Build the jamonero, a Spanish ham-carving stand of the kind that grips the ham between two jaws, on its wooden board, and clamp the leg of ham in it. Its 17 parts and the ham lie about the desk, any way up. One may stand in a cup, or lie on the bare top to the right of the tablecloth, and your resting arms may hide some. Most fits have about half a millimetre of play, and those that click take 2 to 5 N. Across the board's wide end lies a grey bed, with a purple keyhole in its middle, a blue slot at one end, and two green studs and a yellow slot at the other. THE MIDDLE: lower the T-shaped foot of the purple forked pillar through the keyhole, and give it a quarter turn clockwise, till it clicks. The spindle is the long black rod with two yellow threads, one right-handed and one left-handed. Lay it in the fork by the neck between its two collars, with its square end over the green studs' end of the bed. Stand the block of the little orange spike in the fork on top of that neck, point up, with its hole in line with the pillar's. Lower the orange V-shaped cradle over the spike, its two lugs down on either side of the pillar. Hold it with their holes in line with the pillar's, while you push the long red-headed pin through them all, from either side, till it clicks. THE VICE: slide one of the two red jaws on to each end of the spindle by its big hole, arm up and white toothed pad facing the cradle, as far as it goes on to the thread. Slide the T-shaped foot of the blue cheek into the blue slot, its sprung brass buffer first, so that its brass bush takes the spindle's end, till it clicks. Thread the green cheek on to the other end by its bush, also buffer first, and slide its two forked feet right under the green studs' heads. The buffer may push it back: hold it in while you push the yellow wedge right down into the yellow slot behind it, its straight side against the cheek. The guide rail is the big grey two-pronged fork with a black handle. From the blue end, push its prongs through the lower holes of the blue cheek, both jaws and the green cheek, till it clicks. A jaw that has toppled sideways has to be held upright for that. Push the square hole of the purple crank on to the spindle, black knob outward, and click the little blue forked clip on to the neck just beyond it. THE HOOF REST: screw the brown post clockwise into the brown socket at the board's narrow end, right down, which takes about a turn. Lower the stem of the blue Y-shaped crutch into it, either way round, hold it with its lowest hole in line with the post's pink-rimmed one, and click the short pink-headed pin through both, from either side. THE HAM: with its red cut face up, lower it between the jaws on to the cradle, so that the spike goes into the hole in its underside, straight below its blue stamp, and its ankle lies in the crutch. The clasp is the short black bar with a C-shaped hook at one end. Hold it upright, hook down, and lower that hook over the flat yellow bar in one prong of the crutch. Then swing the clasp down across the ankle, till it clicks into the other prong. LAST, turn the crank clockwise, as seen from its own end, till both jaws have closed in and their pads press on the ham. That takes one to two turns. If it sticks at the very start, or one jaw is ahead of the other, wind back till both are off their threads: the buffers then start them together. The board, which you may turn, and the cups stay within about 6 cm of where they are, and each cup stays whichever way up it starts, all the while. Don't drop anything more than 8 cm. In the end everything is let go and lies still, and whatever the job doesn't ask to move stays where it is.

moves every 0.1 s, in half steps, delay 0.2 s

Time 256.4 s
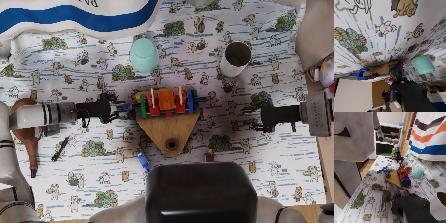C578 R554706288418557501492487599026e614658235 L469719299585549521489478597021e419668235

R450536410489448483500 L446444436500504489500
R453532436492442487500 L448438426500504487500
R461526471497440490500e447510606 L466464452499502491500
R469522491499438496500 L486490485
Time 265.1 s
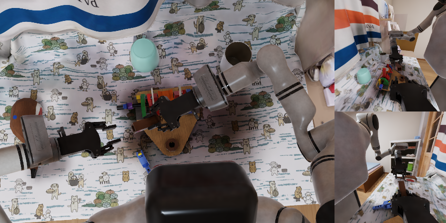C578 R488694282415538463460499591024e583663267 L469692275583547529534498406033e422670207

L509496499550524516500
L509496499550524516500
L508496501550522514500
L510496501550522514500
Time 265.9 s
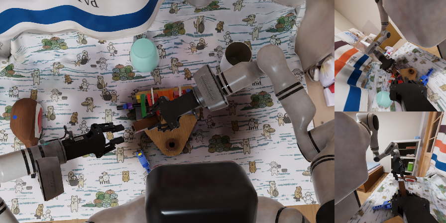C578 R488694282415538463459499591024e584663267 L473689275584543534490572432033e428673205

Re509494505 L508494507551520516500
R501502503 L508494507550518516500
L505496508550518516500
L504498506529510508500e497496490
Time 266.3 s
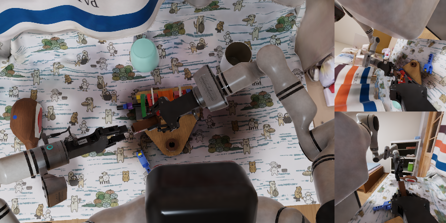C578 R488694282415537462459500591024e584663267 L474688275584541535473589462033e429673204

L501500503508502501500e489492490
hold
hold
hold
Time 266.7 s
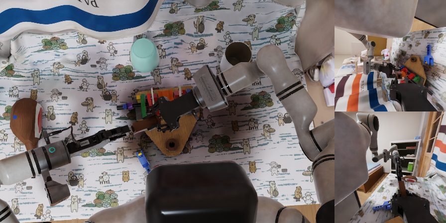C578 R488694282415537462459499591024e584663267 L475688276585538537465592485033e430673202

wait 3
L512506507498500499500
L524512511496502499500
L527512514
L517508511
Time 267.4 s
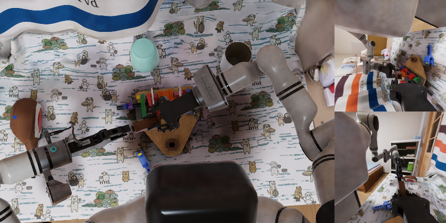C578 R488694282415538463459499591024e585663267 L476688277585538537465592484033e430673202

L514506507e493496495
L514506507e488494492
L511506506
L511504506
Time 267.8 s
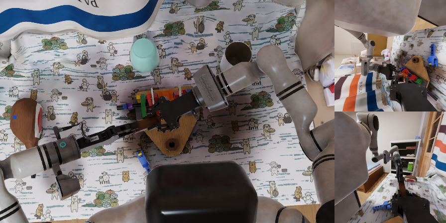C578 R488694282415538463459499591024e585663267 L480690279585538536466593484033e431673203

L511504504
L511504504
L509504505e489494496
L505502504500500500467e485492495
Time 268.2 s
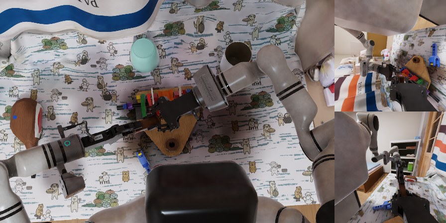C578 R488694282415538463459499591024e585663267 L482691280585538536466592484033e431673203

L498500499500500500467
L498500499500500500479
L500500500500500500479
L500502500500500500479
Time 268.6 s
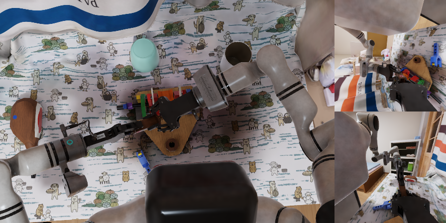C578 R488694282415538463459499591024e585663267 L484692280585538536466593484021e429672202

hold
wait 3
R500500500500500500514
R500500500500500500507
R500500500500500500506
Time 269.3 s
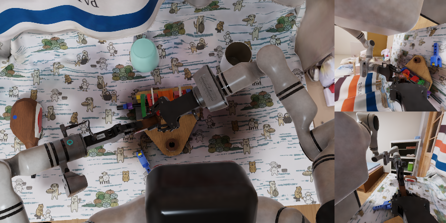C578 R488694282415538463459499591024e585663267 L484692280585538536466593484021e429672202

hold
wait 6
R520490509
R540482519
R540466512511506504500
